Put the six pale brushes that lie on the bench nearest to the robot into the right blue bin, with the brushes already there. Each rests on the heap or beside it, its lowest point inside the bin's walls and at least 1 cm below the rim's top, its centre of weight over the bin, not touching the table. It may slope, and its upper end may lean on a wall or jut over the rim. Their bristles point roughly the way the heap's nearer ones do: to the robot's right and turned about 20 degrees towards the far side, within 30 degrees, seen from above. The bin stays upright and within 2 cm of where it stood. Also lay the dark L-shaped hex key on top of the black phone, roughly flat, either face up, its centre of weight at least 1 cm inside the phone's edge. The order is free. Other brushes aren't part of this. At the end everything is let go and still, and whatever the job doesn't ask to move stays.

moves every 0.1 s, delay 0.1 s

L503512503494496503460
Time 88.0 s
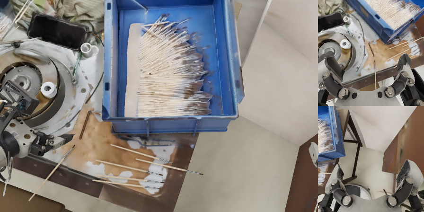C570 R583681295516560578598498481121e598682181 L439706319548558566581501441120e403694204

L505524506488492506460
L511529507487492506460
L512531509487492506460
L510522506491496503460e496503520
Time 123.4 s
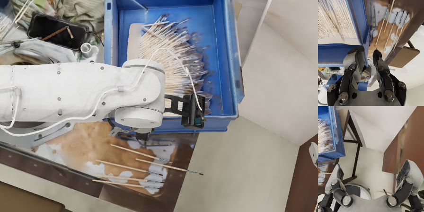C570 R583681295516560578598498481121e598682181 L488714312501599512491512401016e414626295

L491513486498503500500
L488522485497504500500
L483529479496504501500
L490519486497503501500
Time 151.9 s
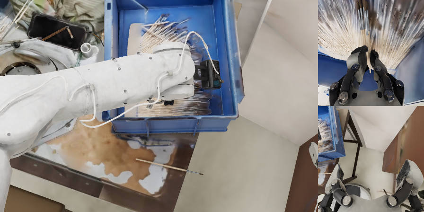C570 R583681295516560578598498481121e598682181 L502736345499597526507526404003e440642295

L499506500
L499504500
hold
hold
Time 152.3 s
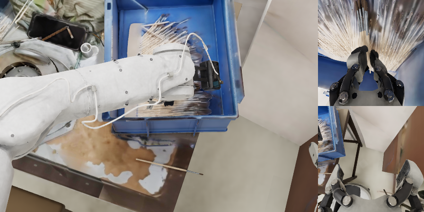C570 R583681295516560578598498481121e598682181 L502737345499597526507526404003e440642295

hold
L500500500500500500515
L500499500500500500515
L500487498500500500511
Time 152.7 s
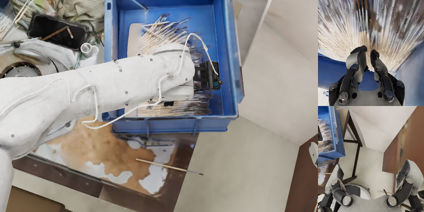C570 R583681295516560578598498481121e598682181 L502737345499597526507526404015e439641296

L500474496
L501461487498502500500
L501455477496505500500
L502454469495507499500
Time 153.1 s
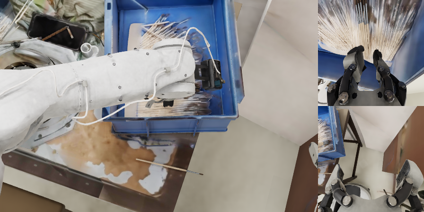C570 R583681295516560578598498481121e598682181 L502725339498597522504522403017e435635297

L502456466496507499500
L501467466496507500500
L501477467497506500500
L500483468497505500500
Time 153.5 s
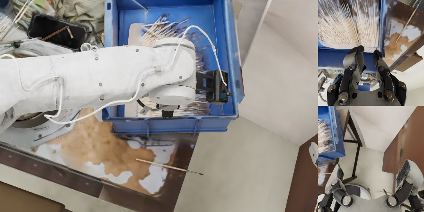C570 R583681295516560578598498481121e598682181 L502712325500599516495516401017e429628297

L500496468497504500500
L500508468497504500500e498493500
L499515468496505500500e500494500
L498521476497505501500
